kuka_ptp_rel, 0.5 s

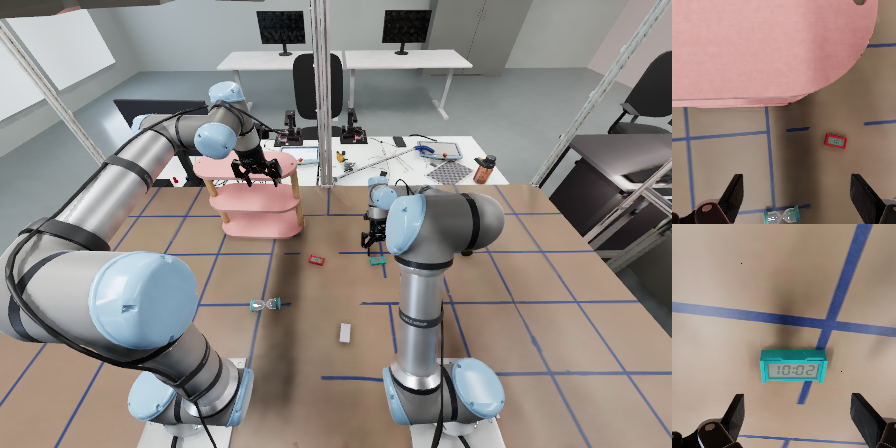R joints 93 -58 91 -94 -93 -4, 508 -227 50, -46 -6 -88, 13 -99 0, 88. L joints -93 -95 -81 -87 87 1, 556 197 381, 13 -6 -99, -8 -100 5, 88. Camera -123 -47 917, 68 0 -73, 0 -100 0

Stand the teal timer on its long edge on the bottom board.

R: PTP_REL {A1 0.08, A2 1.43, A3 0.99, A4 -2.72, A5 0.01, A6 0.07}
R: GRIP(79.2)
